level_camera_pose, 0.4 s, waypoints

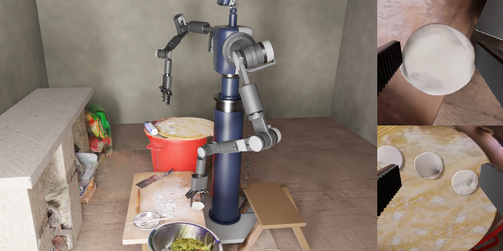R -161 651 2249, -8 100 -4, -43 0 90, 72. L 45 1025 1554, -7 99 11, 92 2 40, 66. Camera 1084, 0 34 94, 100 0 0
R460663812492600496457500590072 L511756639493599511592502540066

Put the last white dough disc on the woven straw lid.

R460663812492600496457500590075 L505732671490593535595498531064
